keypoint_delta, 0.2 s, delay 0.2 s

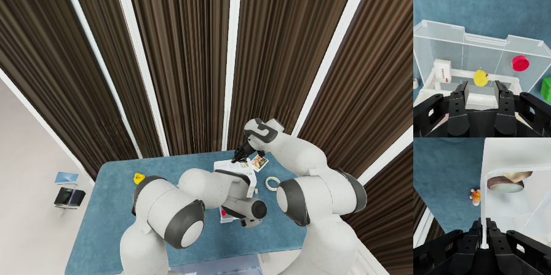R 138 862 662, -62 78 -8, 13 0 -99, 5. L 151 1009 457, -12 88 46, -95 3 -30, 38. Camera 1103, -2 71 70, 100 2 0

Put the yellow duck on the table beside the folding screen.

R499507497503502493502502503 L502531501476485519512486526
